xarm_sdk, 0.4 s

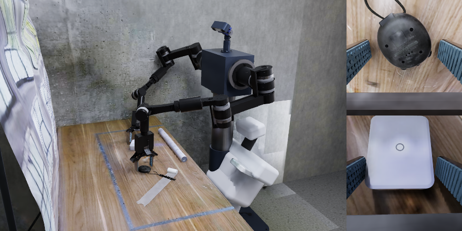R 524 -140 20, 26 57 -78, 91 -41 0, 84. L 565 181 17, 2 -7 -100, 96 27 0, 83. Camera 932 1684 880, -31 -88 -34, -94 34 0
right.set_servo_cartesian([524.1, -139.6, 19.8, 179.8, -38.6, 65.7])
right.set_gripper_position(842)
left.set_servo_cartesian([565.1, 181.5, 16.9, 179.9, 4.4, 105.9])
left.set_gripper_position(831)

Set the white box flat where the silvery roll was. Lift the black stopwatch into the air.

right.set_servo_cartesian([524.0, -139.0, 14.4, 179.9, -38.6, 65.5])
right.set_gripper_position(771)
left.set_servo_cartesian([565.0, 181.1, 12.1, 179.9, 4.4, 105.9])
left.set_gripper_position(763)
